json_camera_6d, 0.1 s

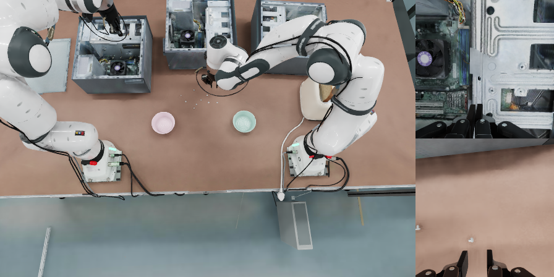R 35 -287 1214, -1 26 97, 100 5 0, 26. L -436 -521 1113, 2 28 96, -4 -96 28, 5. Camera 1144, 1 -26 -97
{"right": {"position": [0.035, -0.287, 1.214], "rotation": [0.045, -0.965, 0.258, 0.999, 0.046, -0.004], "gripper": 0.026}, "left": {"position": [-0.436, -0.521, 1.113], "rotation": [-0.999, 0.039, 0.005, -0.036, -0.960, 0.278], "gripper": 0.005}}

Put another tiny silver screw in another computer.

{"right": {"position": [0.024, -0.288, 1.233], "rotation": [0.052, -0.964, 0.261, 0.999, 0.053, -0.003], "gripper": 0.026}, "left": {"position": [-0.446, -0.533, 1.141], "rotation": [-0.999, 0.030, -0.024, -0.035, -0.963, 0.267], "gripper": 0.000}}
